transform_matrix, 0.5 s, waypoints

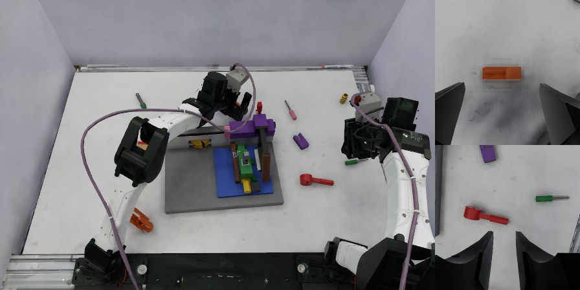R 279 -349 200, 63 13 -77, 20 -98 -1, 27. L 543 -56 63, 64 -59 -49, -68 -73 1, 88. Camera -168 9 954, 52 0 -86, -1 -100 0
right matrix: 0.754 0.200 0.625 0.279 0.149 -0.980 0.134 -0.349 0.639 -0.008 -0.769 0.200; gripper: 0.027
left matrix: 0.364 -0.678 0.639 0.543 -0.328 -0.735 -0.594 -0.056 0.872 0.007 -0.490 0.063; gripper: 0.088

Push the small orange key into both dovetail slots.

right matrix: 0.755 0.199 0.625 0.278 0.148 -0.980 0.133 -0.349 0.639 -0.008 -0.769 0.200
left matrix: 0.357 -0.678 0.643 0.553 -0.335 -0.735 -0.589 -0.064 0.872 -0.005 -0.489 0.037; gripper: 0.078
